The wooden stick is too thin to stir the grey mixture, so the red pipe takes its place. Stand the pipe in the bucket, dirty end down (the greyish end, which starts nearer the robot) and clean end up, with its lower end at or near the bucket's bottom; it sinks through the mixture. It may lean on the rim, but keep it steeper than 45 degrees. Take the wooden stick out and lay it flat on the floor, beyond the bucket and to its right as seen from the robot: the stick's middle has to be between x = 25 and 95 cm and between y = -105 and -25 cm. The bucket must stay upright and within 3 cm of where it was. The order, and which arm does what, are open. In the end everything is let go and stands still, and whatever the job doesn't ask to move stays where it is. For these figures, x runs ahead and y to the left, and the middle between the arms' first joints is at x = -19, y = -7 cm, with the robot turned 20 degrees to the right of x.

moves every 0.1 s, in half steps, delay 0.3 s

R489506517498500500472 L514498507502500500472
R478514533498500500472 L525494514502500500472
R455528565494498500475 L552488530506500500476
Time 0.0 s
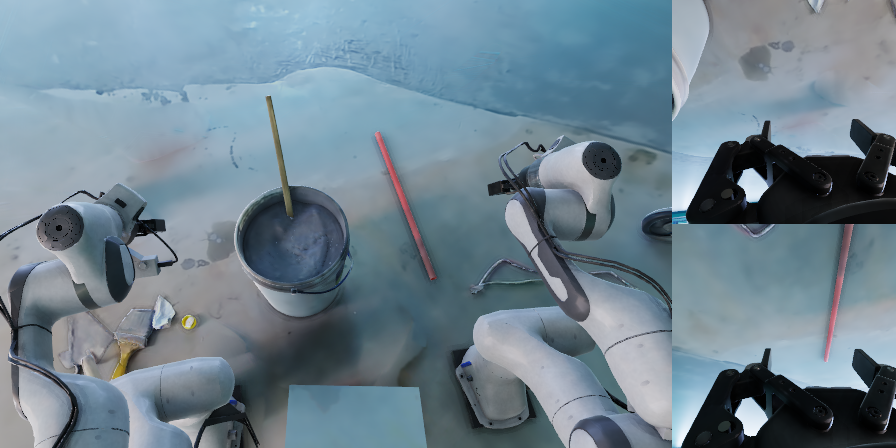C559 R606727409492590544401499486087e613678260 L386721375489587548402497483087e427679230

R435540592490498499485 L575484543510498501487
R417554619484498499494 L596480557514498499500
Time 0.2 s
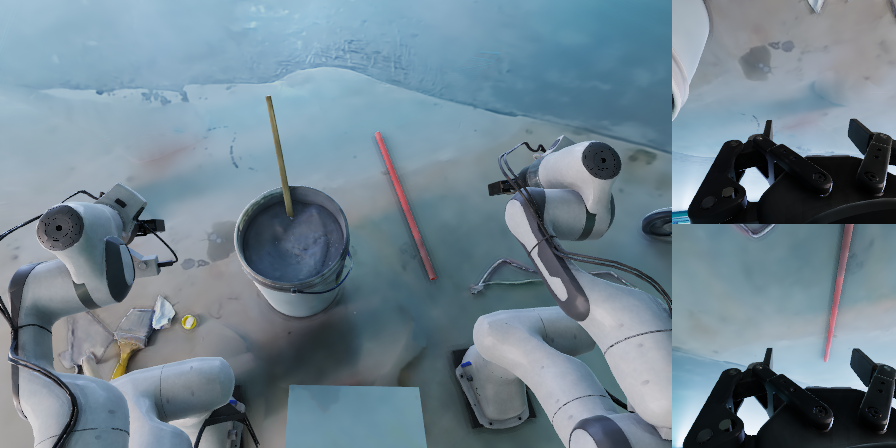C559 R606727410493590544401499486075e613677261 L387721376489587548401497483073e427679230

R406560640480498499500 L608480564516498499500
R401568651478498498500 L614480566518496499500
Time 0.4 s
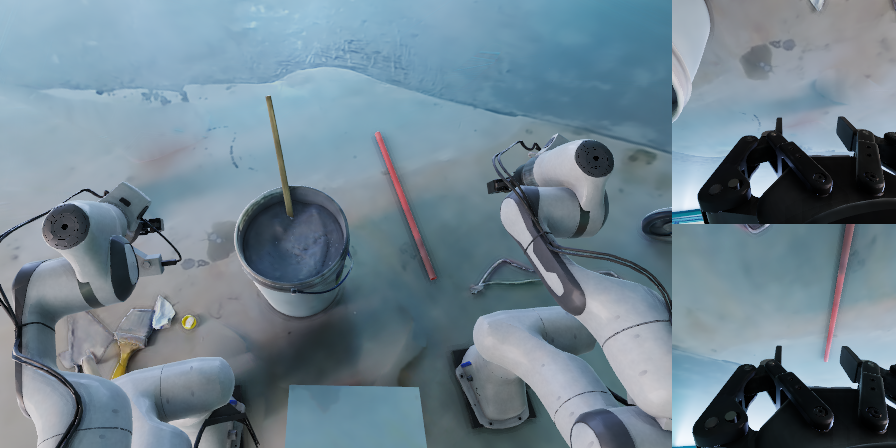C559 R603730414493590543401500485059e614673266 L390719378488586549401496483059e427679230

R401574659476498498500 L613482568518496499500
R401582659474498498500 L613482570520496499500
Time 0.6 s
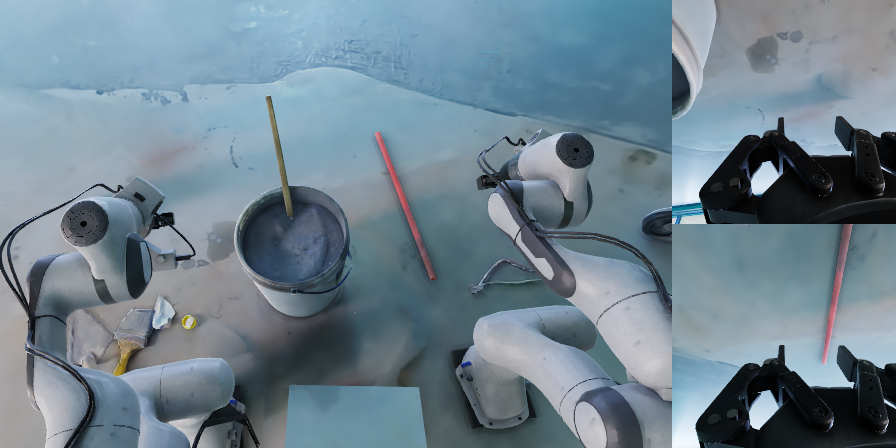C559 R596736423494592540401501484060e613663279 L400717383487584553402496483059e427678231

R403584660474498498500 L611482570520496497500
R403590658474498498500 L611482572520498497500
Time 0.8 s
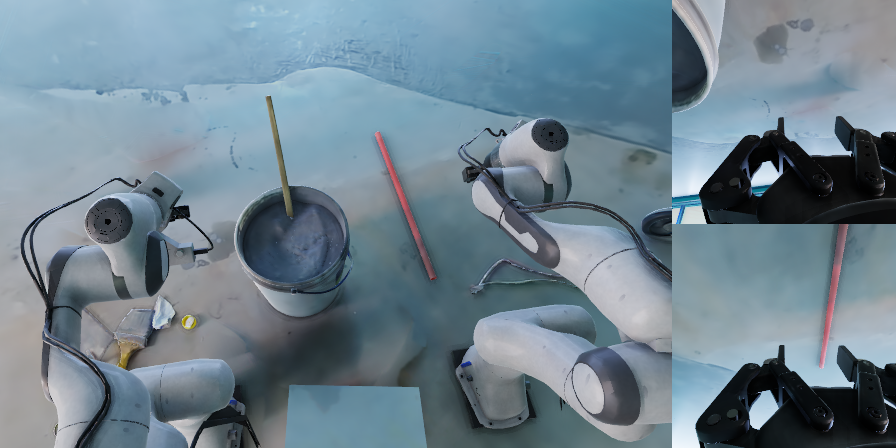C559 R589741433495594535402501482060e611656295 L408716388486581557402496482059e427676232

R403594656476498498500 L613482574520498497500
R405600652476498498500 L613480578520498497500
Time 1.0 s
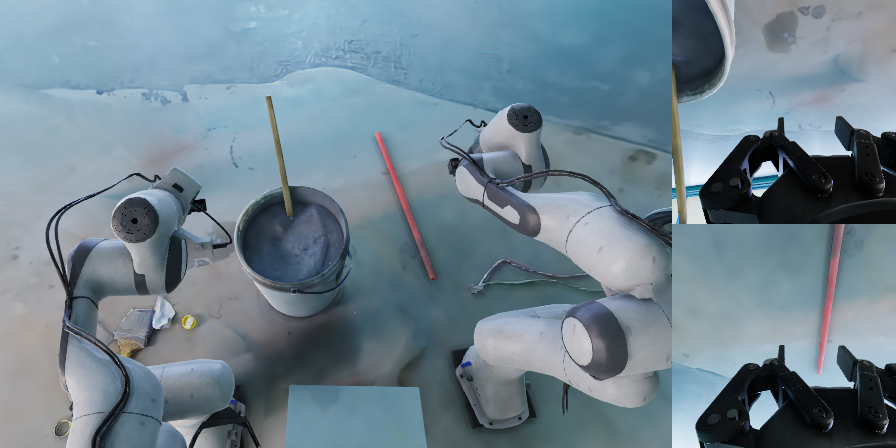C559 R583747442496596529402501481060e607653311 L416715392485577561402496481059e428675234

R407604648476498498500 L613482582520496497500
R414610640474498496500 L608482584518496497500
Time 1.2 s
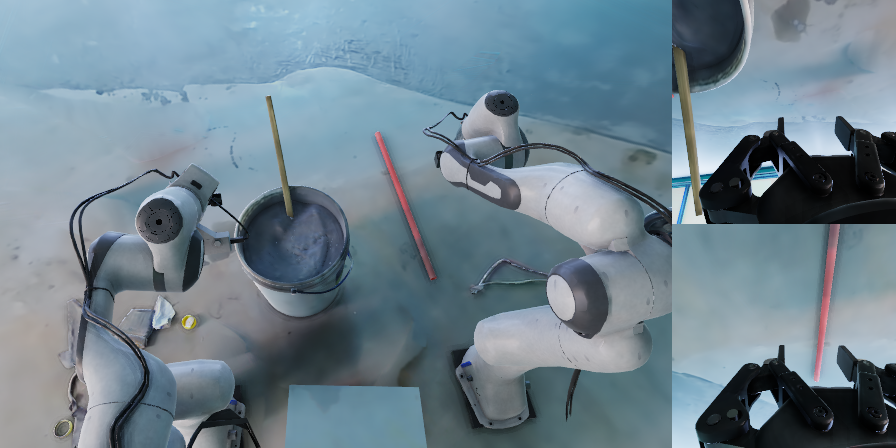C559 R578753449496597524402501480060e605652323 L421714396484575565402496481059e429673236

R416614634474498494500 L604484588518496497500
R421620631476498494500 L602484591518496497500
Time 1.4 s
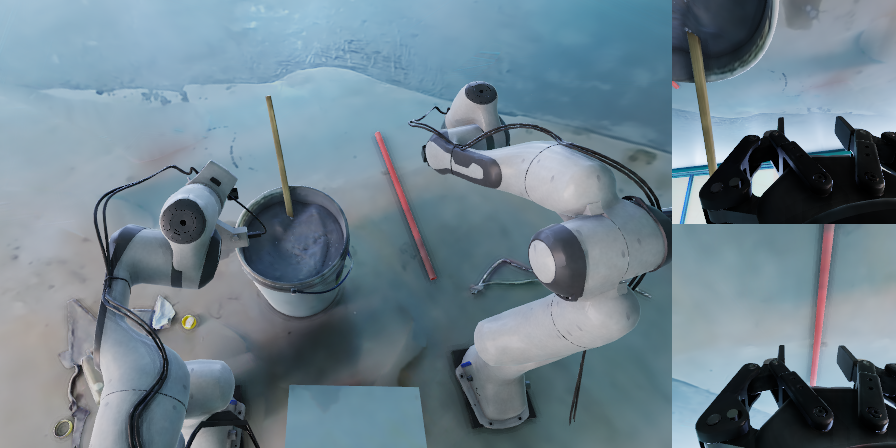C559 R572760459496598519402500479060e602654338 L430713401484571569402496481059e431671239

R425624627478498492500 L602486593518496497500
R431632621480498493500 L599490597516496499500
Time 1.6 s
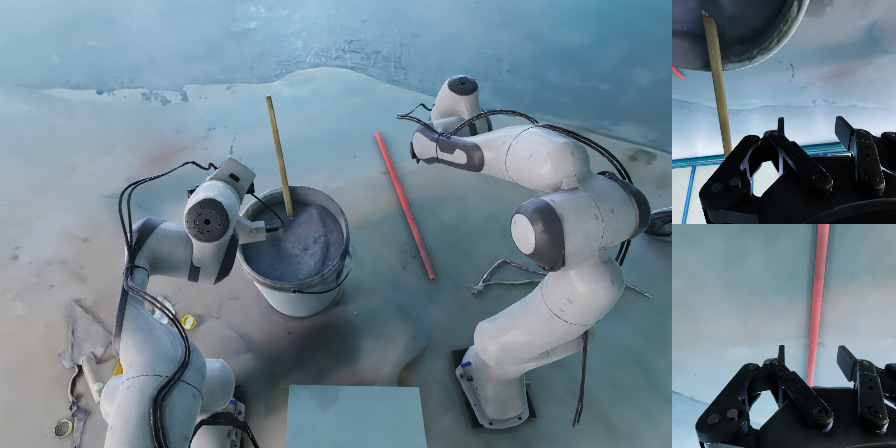C559 R566769467496599513403499478060e598659352 L438712406484568572402497480059e435669243

R436636618482498493500 L597492599514496499500
R445628604488500493500 L588494594512498499500
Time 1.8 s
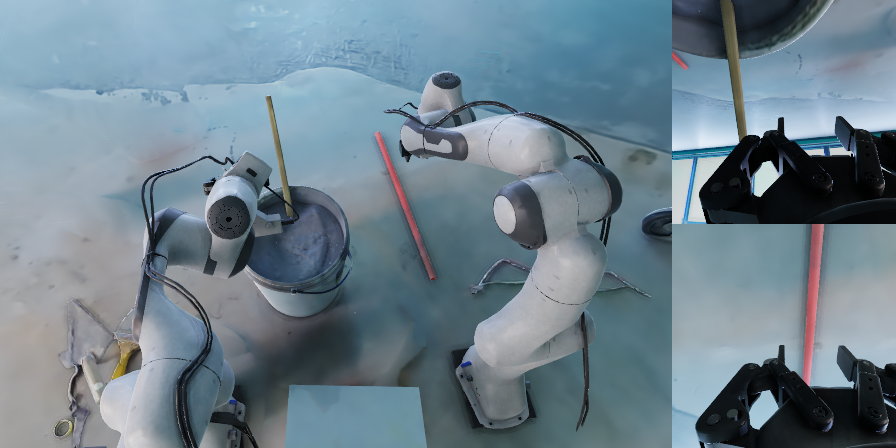C559 R560778474497600508403498477060e595666364 L445712412483564575402498480059e439667249

R453620595492500493500 L578496590508498497500
R465594576496502494500 L561496574504498496500
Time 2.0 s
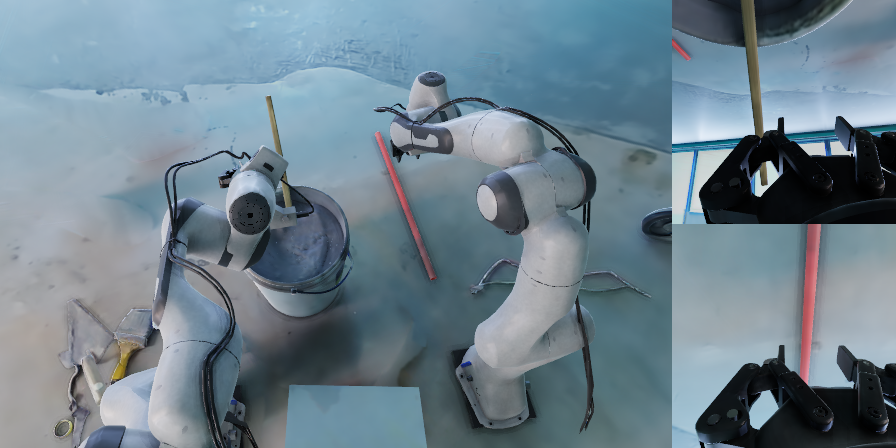C559 R554791483497600502403498475060e591677377 L453712419482561577402498479059e446665256

R474570560498502494500 L548496564
R483536543 L533494544
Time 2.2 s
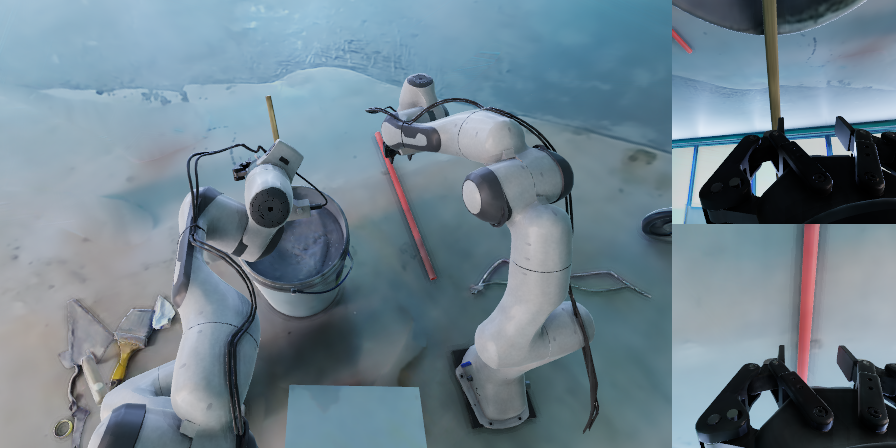C559 R552799487498600501403498475060e589684382 L458712424481559578402498479059e449665260

R492512532 L522492530
R496496522 L515492517
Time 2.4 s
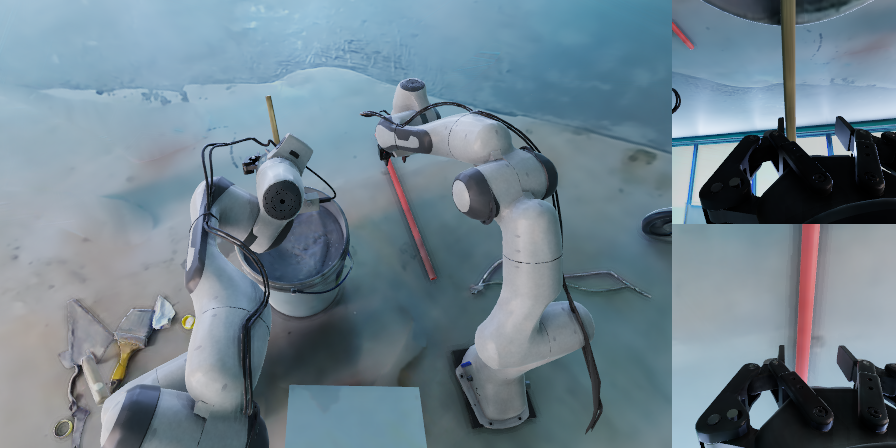C559 R549806491498600500403498475060e587691387 L461713428481559578402498478059e451664265

R501490516 L511492511
R501492512 L509494509
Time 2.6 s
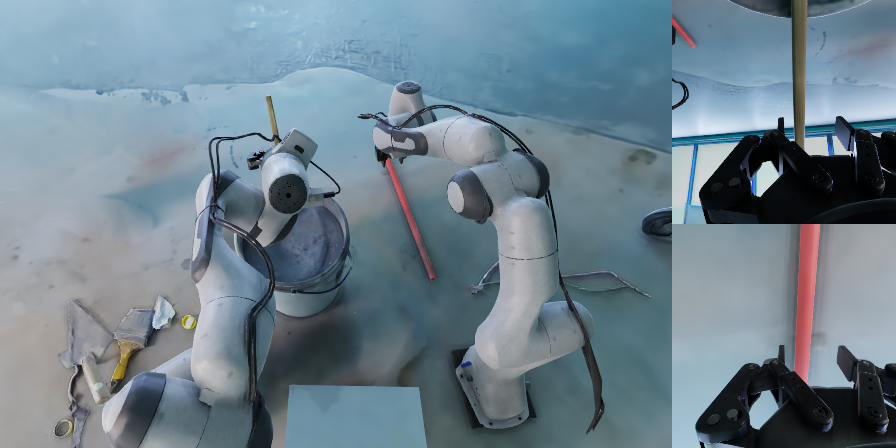C559 R548809493498600500403498475060e586694389 L462713430481559578402498478059e451663267

R503494508 L509494509
R501498508 L507496509
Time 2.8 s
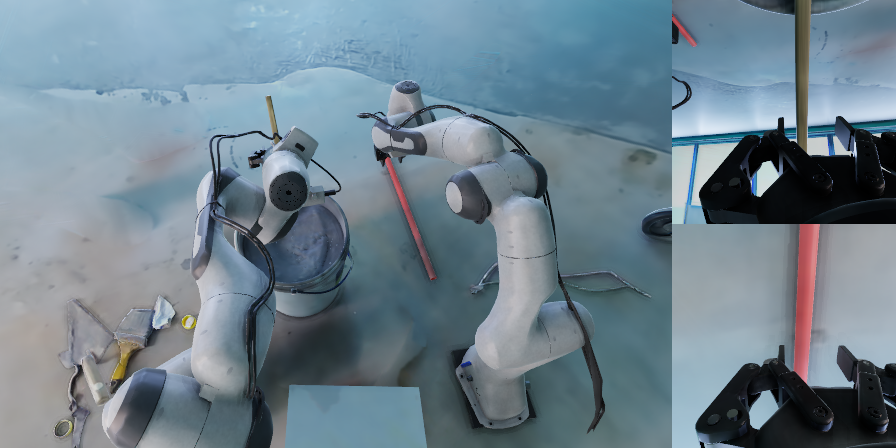C559 R548808493498600500403498475060e586695389 L463712430482560578402499478059e451663268

R502502506 L506496506
R502502504 L502498504
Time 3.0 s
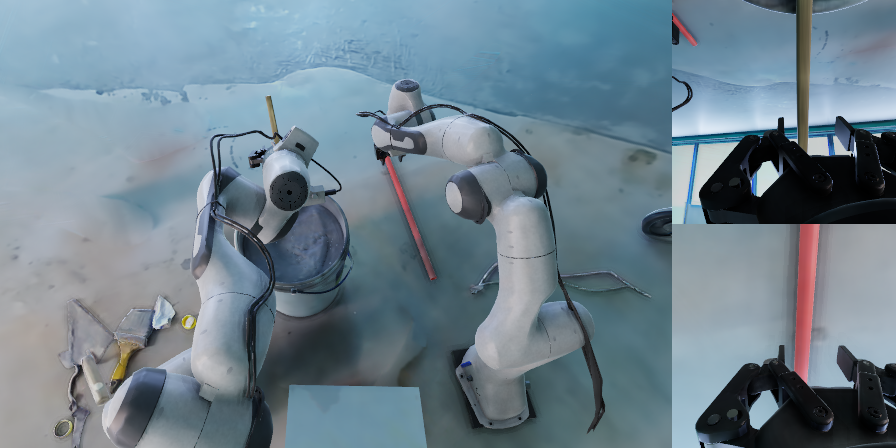C559 R548807494499600500403499475060e586695389 L463712431482559578402499478059e452663268

hold
hold
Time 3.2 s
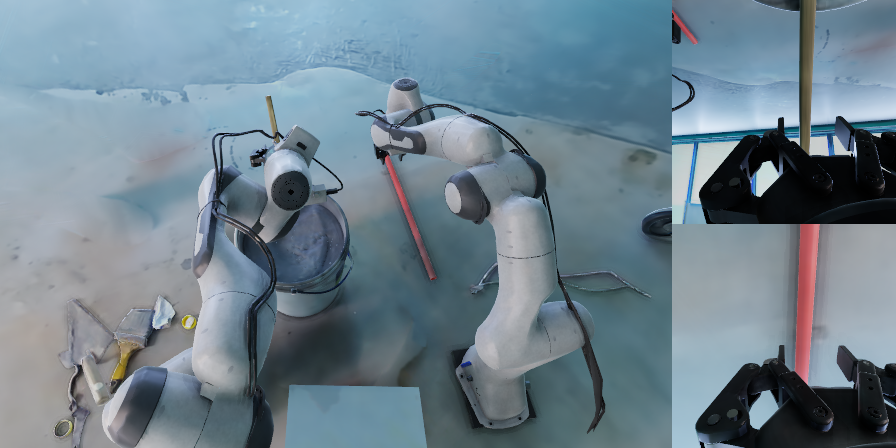C559 R548807494500600500403500476060e585696389 L464712431482559579403499478059e452663269

hold
hold
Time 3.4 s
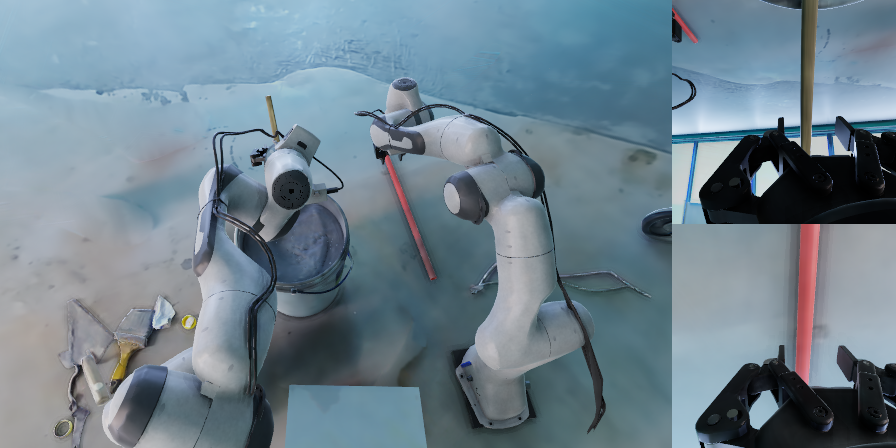C559 R548808495501600500403501476060e585696390 L464712432482559579403500478059e452663269

hold
hold
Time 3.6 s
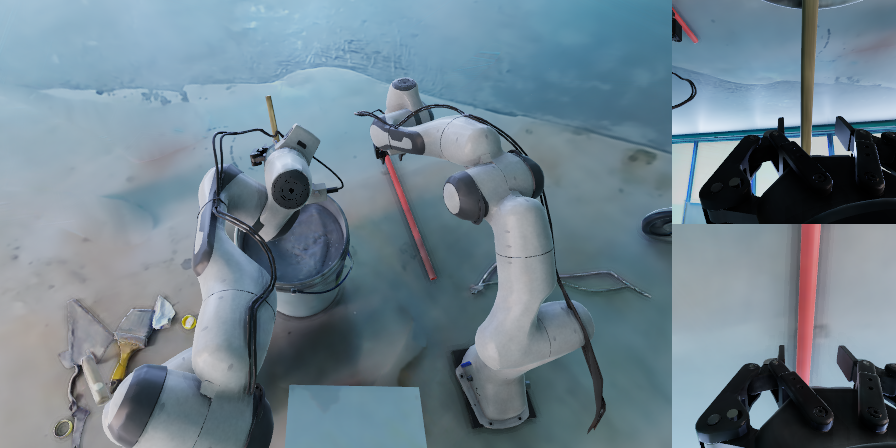C559 R548808495501600500403501476060e585697390 L464712432482559579402500478059e452663270

R500514498 L497508510
R502528498 L492516522
R502546500 L489526535
R502558502 L489532543500498500500
R502556506 L491528541
R499548512 L495522536
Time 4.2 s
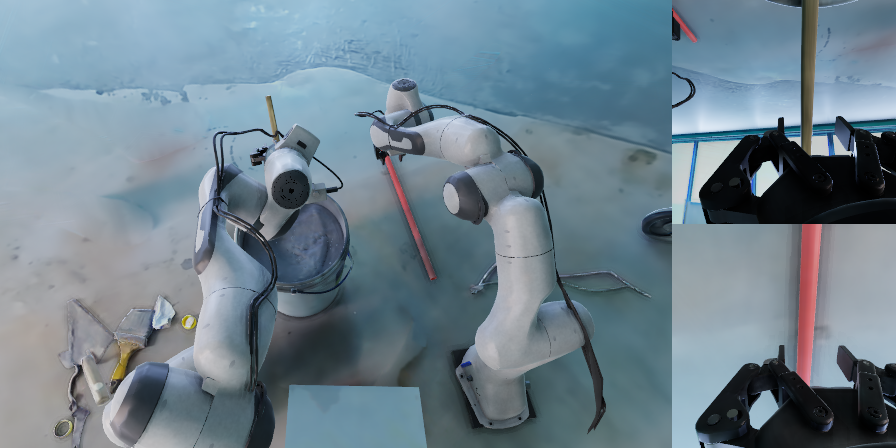C559 R549810494501600499403501476060e585698390 L463713434481558579403499478059e453663271

R497534514 L498512526
R495522514 L501508518
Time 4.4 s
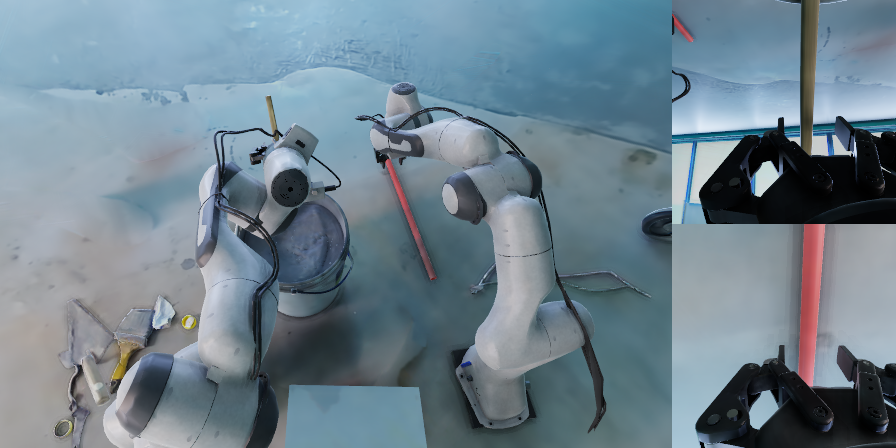C559 R549814493501600498403501476060e585699391 L462716437481558579403499477059e454662275

R495512514 L501504510
R495506514 L502502506
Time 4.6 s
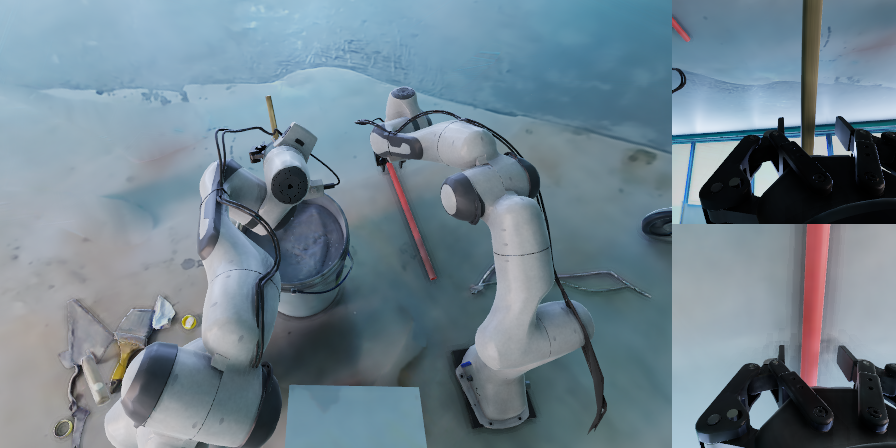C559 R549817493501600498403501476060e585701392 L461717439481558579403499477059e454662277

R495504512
R495504512
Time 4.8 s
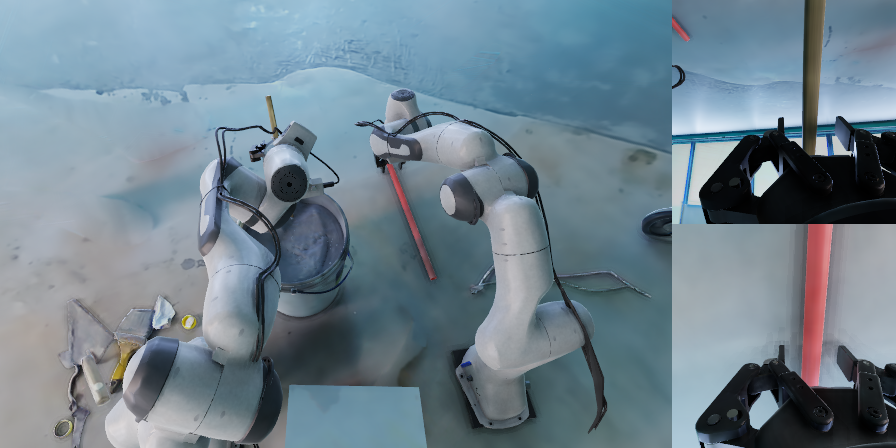C559 R549818493501600498403501476060e585702392 L461718440481559579403499477059e454662279

R495504510
R497504510
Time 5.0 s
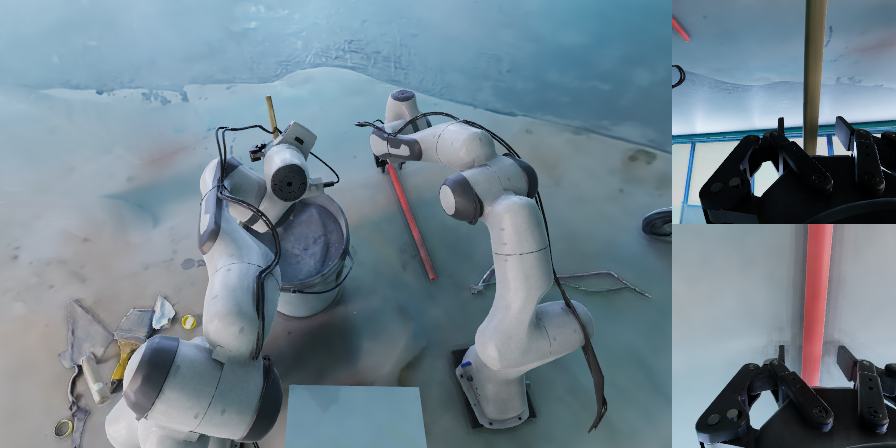C559 R549818494501600498403501476060e585702392 L461718440481559579403499477059e454662279

R497504508
R500504504
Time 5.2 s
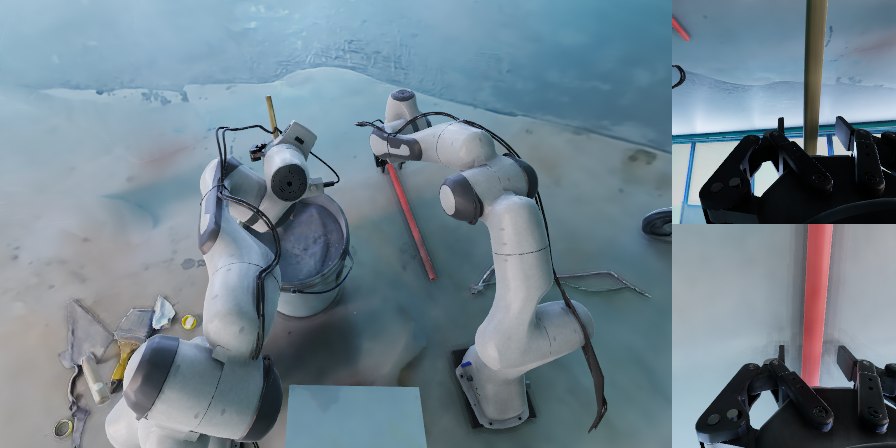C559 R549818494501600498403501476060e584702392 L461718440481559579403499477059e454662279

hold
hold
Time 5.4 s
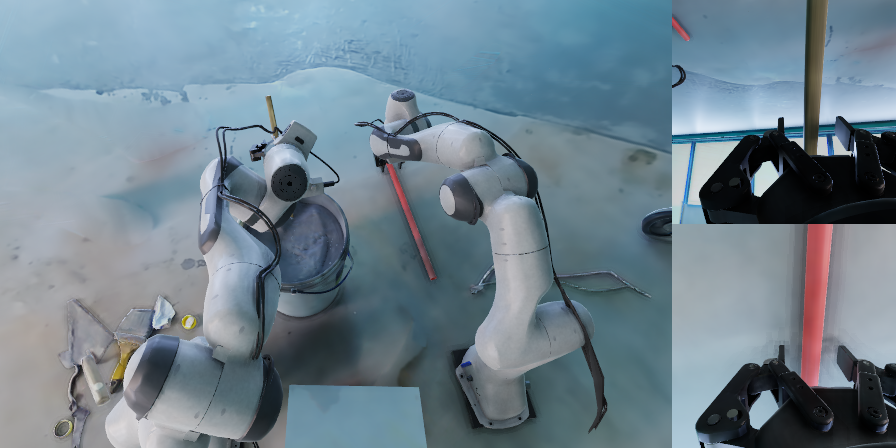C559 R549819495501600500403501476060e584702392 L461718440481558579403499477059e454662279

hold
hold
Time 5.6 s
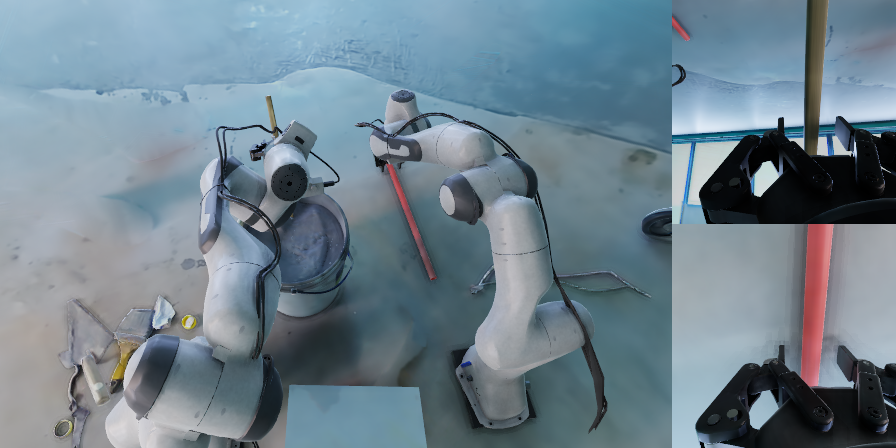C559 R549819495500600500403500476060e584702392 L461718440481558579403499477059e454662279

hold
R500498498498500502460 L500500500500500500460
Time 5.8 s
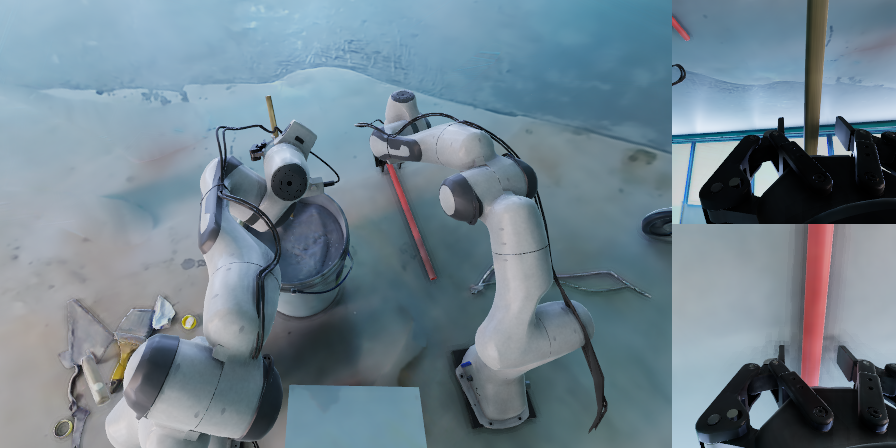C559 R549819495500600500403500476060e584702392 L461718440481559579403499477059e454662279

R500498498498500502460 L500500500500500500460
R500498498498500502460 L500500500500500500460
R500498498498500502460 L500500500500500500460
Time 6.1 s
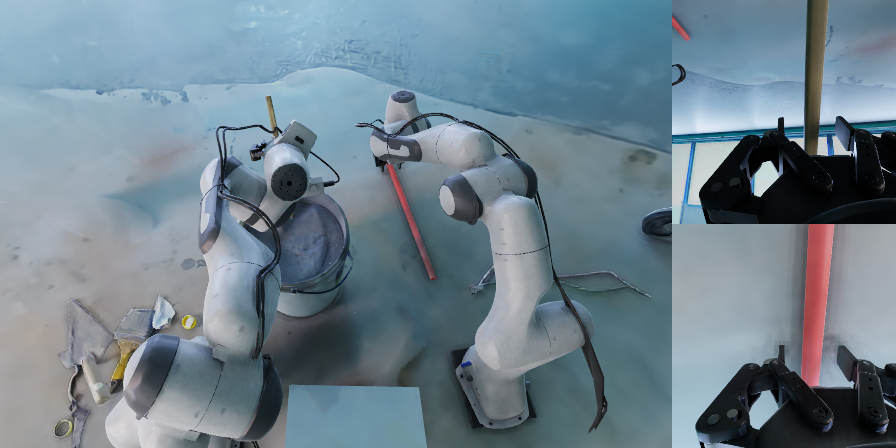C559 R549819495500600500403501476057e584702392 L461718440481559579403499477056e454662279

R500498498498500502461 L500500500500500500464
R500498498498500502471 L500500500500500500475
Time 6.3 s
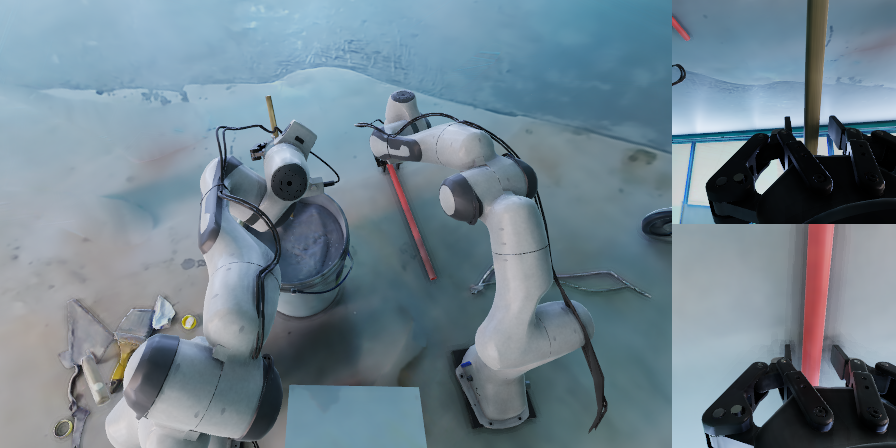C559 R549819495500600500403501476034e584702392 L461718440481559579403499477030e454662279

R500498498498500502478 L500500500500500500483
R500498498498500502478 L500500498500500500483
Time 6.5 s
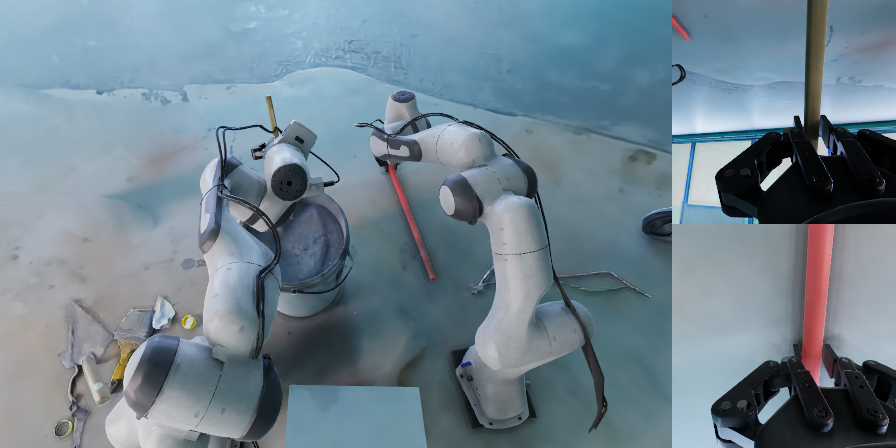C559 R549819495500600500403501476022e584702392 L461718440481559579403499477016e454662279

R500498498498500502478 L500500498500500500483
hold
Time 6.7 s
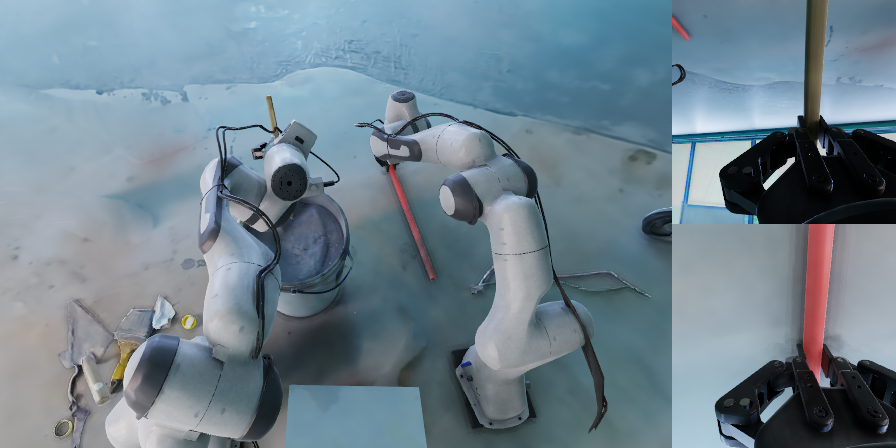C559 R549819495500600500403500476021e585702392 L461718440481559579403499477016e454662279

hold
R496500496
R494500498
R494486496 L491490507498496498490
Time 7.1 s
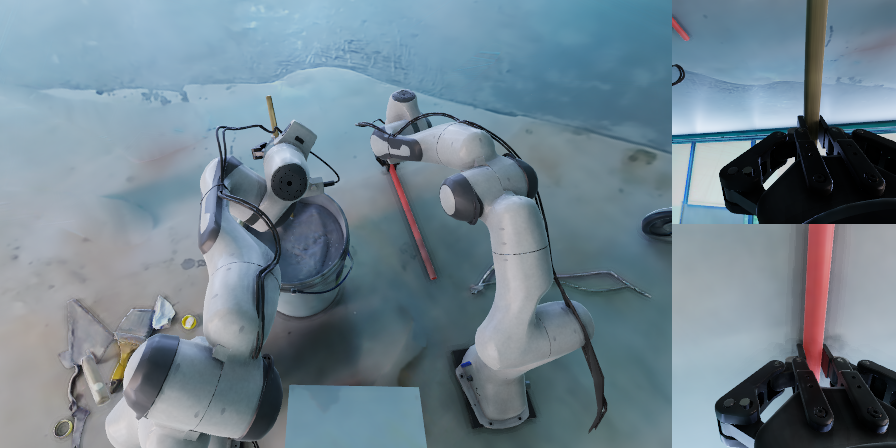C559 R550819495500600500403500476021e585702392 L461718440481559579403500477016e454662279

R494474496 L483482515494494498490
R498444494 L462464533486486495490
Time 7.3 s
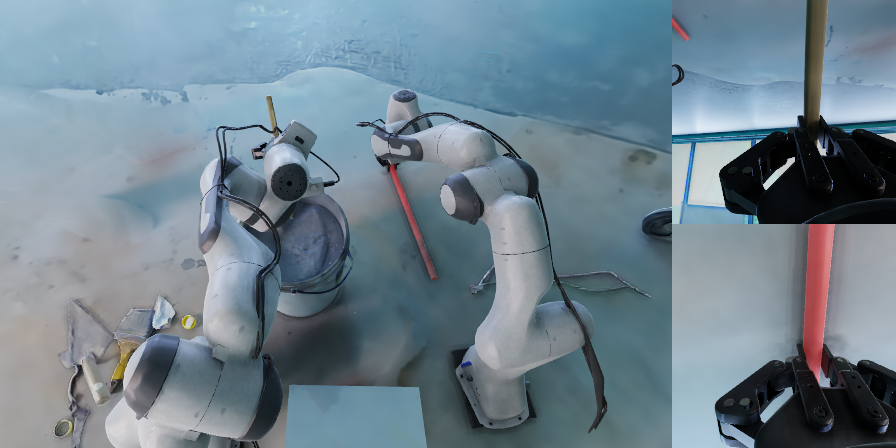C559 R549819495500600500403500476021e585702392 L461718441481559579403500477016e454662279

R503418490500502498490 L442448548478480492490
R509380483500506498490 L415434564471474486490
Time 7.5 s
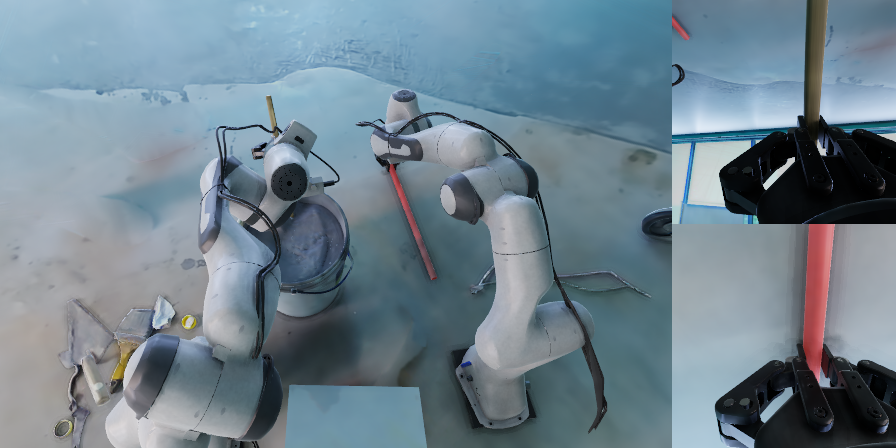C559 R549819495500600499403500476021e585702392 L461717441481559579403500476016e454662280

R512356473500510498490 L398426575467474482490
R517340459500514496490 L386434580465476478490
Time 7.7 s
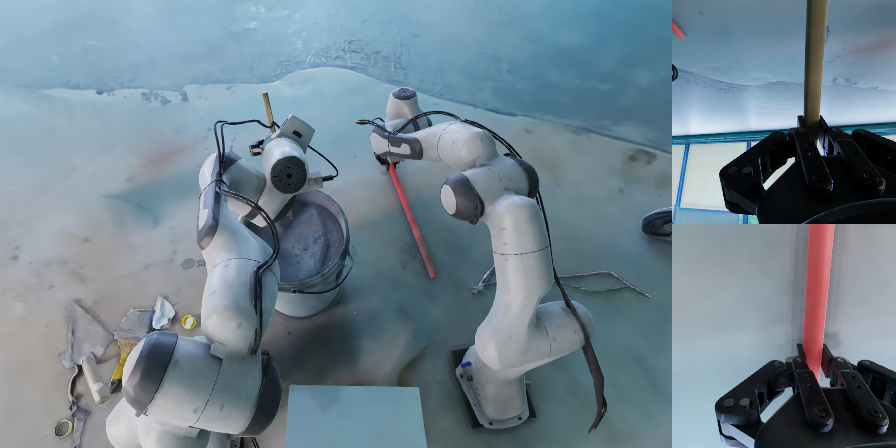C559 R549815495500600499403500476021e585700392 L457715443477561575404500471016e453661282

R522334447500518496490 L382442582464480475490
R528336438500520494490 L384458576466482470490
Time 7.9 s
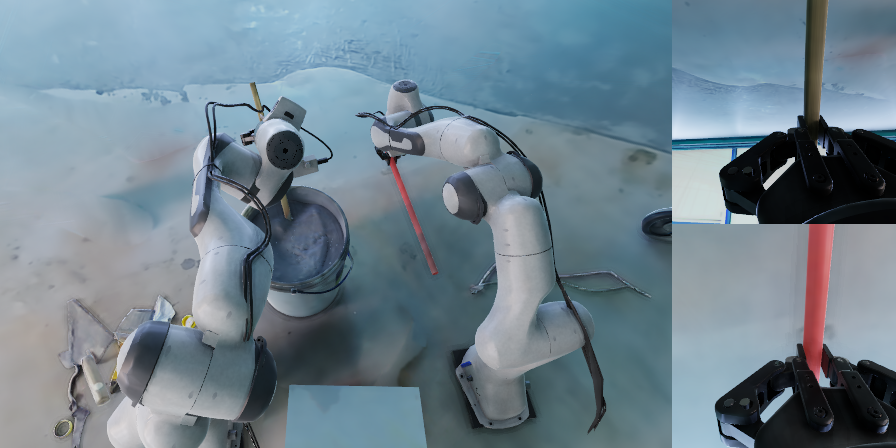C559 R549805496500600500403500476021e586696389 L449709448472567569408501462016e449659288

R531340434500522494490 L399460565470486464490
R526392444500518494490 L430472549478490466490
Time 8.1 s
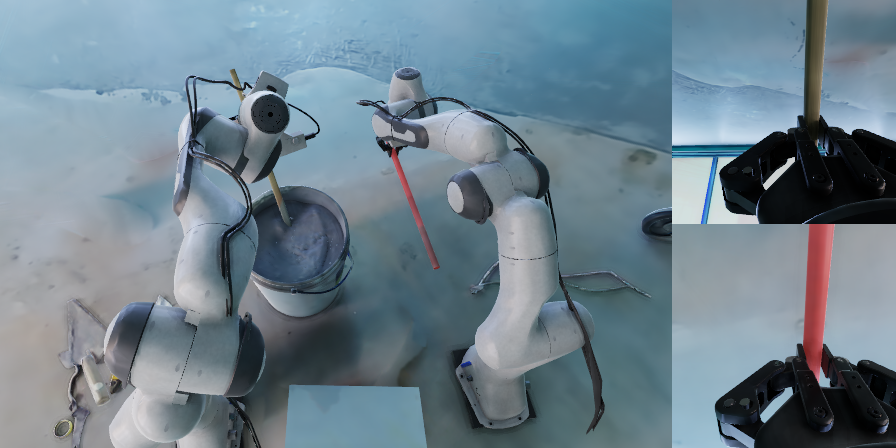C559 R549789494500600500402500480021e587688385 L436704455469575559412501453016e441656299

R528396444500520494490 L435482546481488459490
R528392442500520494490 L430504549475484452490e326548614
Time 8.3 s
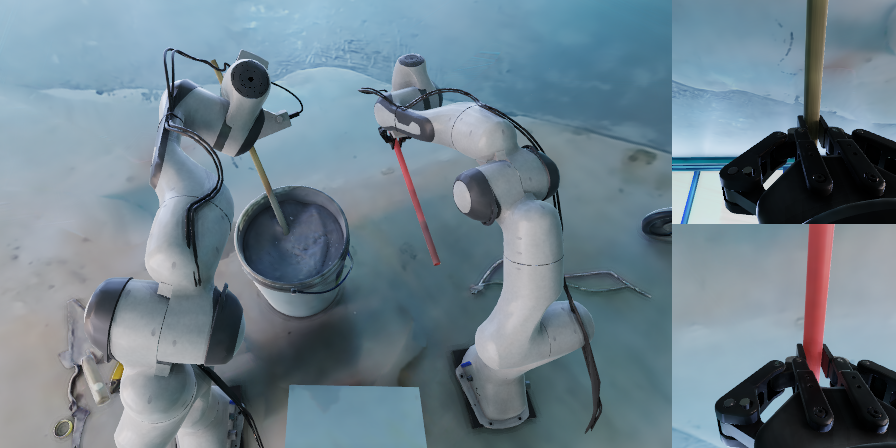C559 R550780492501600500402501482021e588683381 L429703458468578554414500449016e431655305

R528374438502522494490 L426528551472478448490
R529354434502524494490 L428542555472476448490
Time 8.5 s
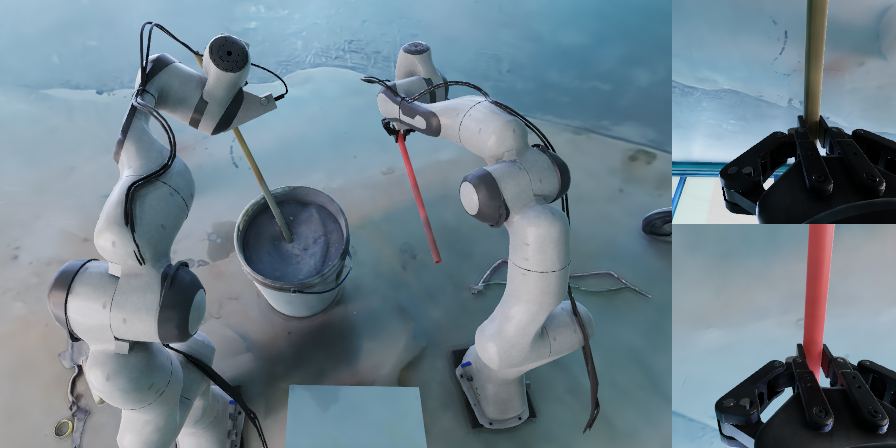C559 R552771489501600500401501485021e589678377 L422698462472582551417505445016e417655312

R525346430504526494490 L438558556471472450490
R521344429506528496490 L446568556473470454490
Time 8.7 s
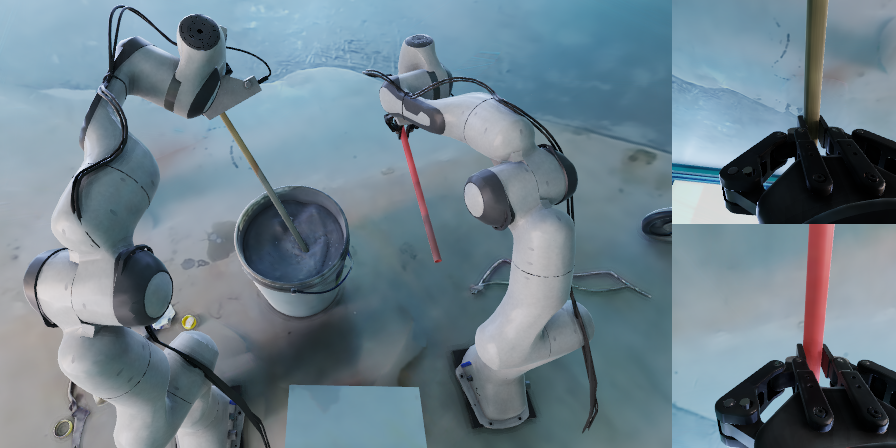C559 R553762486502600499401502489021e590674374 L414698465479587545422512439016e405658319

R514362437508530497490 L464574554477472462490
R510382443508532497490 L480576551480474471490
